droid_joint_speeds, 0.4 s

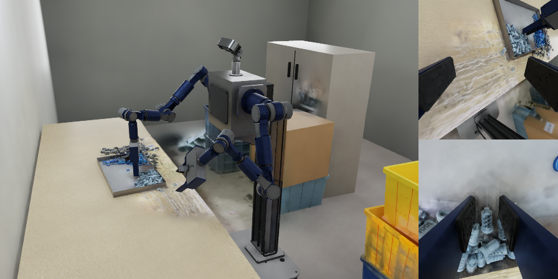R joints -42 97 66 -58 14 104 38, 549 -142 28, 0 0 -100, -23 -97 0, 27. L joints -91 -70 100 -141 -51 94 -32, 432 242 137, 33 -64 -69, -27 -77 59, 86. Torso joints 670. Base. Head 0 54. Camera 862 1641 857, -35 -87 -34, -93 38 0

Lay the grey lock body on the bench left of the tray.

[-0.03, 0.01, -0.01, 0.02, 0.00, -0.03, 0.00, 1.00, 0.00, 0.00, 0.00, 0.00, 0.00, 0.00, 0.00, 0.00, 0.000, 0.000, 0.000, 0.000, 0.00, 0.00]
